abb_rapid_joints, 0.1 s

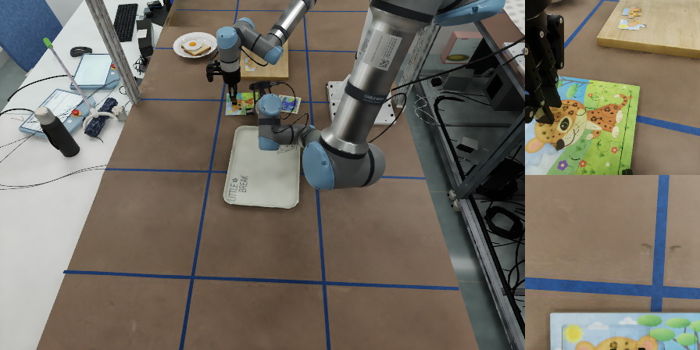R joints 33 -27 54 -76 112 62, 541 17 22, 0 -1 -100, 6 -100 1, 22. L joints -27 -120 -70 -169 -106 -10, 432 76 19, 18 -67 -72, -97 -25 -1, 0. Camera 375 1115 984, 3 -59 -81, -100 -3 -1
T_ROB_R: MoveAbsJ [32.8,-27.3,53.6,-76.5,112.2,62.5], vmax, fine, tool0;
T_ROB_R: g_MoveTo 21.7;
T_ROB_L: MoveAbsJ [-27.3,-119.7,-70.1,-169.1,-105.9,-10.1], vmax, fine, tool0;
T_ROB_L: g_MoveTo 0.0;

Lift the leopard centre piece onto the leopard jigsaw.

T_ROB_R: MoveAbsJ [32.7,-27.1,52.6,-75.5,112.1,62.6], vmax, fine, tool0;
T_ROB_R: g_MoveTo 22.4;
T_ROB_L: MoveAbsJ [-27.3,-119.6,-70.2,-168.8,-106.0,-10.2], vmax, fine, tool0;
